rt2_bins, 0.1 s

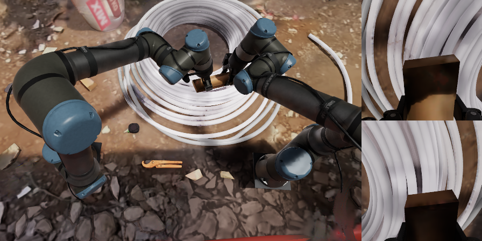R 377 -198 309, -7 21 -97, -95 -31 0, 54. L 348 -112 309, 6 -20 -98, 95 31 0, 56. Camera -168 -13 1194, 35 0 -94, 6 -100 2

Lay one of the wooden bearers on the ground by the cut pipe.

0 128 128 128 128 128 128 212 128 128 128 128 128 128 189
